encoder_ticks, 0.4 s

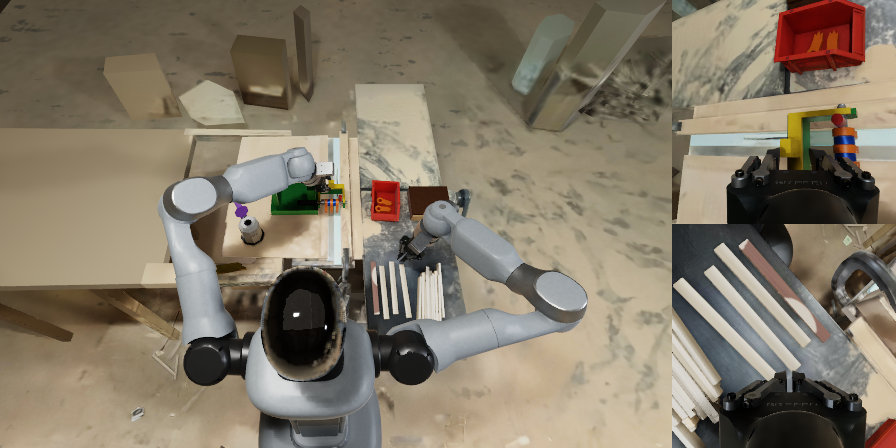R joints -113 -20 67 113 12 16 -64, 372 -289 59, 3 24 -97, 67 71 20, 7. L joints 129 75 -79 -77 -70 28 28, 645 -48 134, 41 -33 -85, -90 -1 -43, 35. Camera -161 -40 1215, 51 -2 -86, -2 -100 2
758,1817,2813,3333,2180,2235,1316,7,3521,2902,1145,1168,1247,2365,2363,35

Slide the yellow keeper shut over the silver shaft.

740,1692,2854,3510,2038,2280,1330,25,3501,2908,1168,1174,1229,2345,2379,36
